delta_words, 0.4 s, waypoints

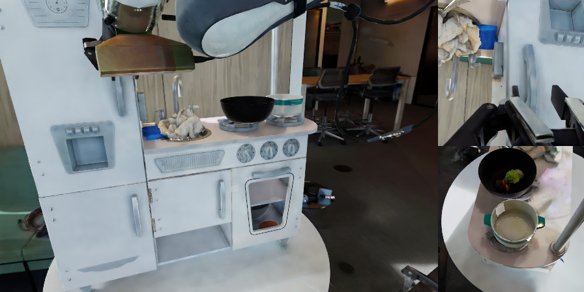R -192 25 545, -37 57 73, -89 0 -45, 42. Camera 669, -1 32 95, 100 3 0

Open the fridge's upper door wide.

R left 32 down 38 away 53 tipaway 0 close 1
